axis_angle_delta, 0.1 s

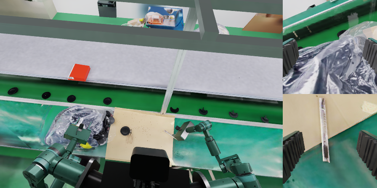R 414 -240 98, 21 31 -93, 85 -53 2, 62. L 360 463 242, 93 0 -36, -12 -94 -31, 80. Camera -87 26 1349, 56 4 -83, 11 -99 3

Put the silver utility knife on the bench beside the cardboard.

right position: -0.5 2.9 -1.9; rotation: 0.01 -0.23 0.97 2.2; gripper: 6.0
